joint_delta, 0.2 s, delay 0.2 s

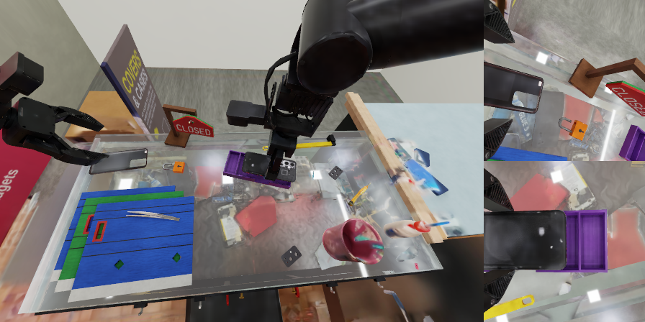R joints 64 -155 -59 -104 -97 64 8, 397 -105 215, -1 0 -100, 96 -27 -1, 72. L joints -14 57 -1 -111 -4 40 -82, 458 338 259, 26 -45 -86, -93 -35 -10, 91. Camera 164 26 656, 50 -10 -86, -8 -99 7

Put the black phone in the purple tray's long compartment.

R500500500500500500500489 L404514382564465440449501
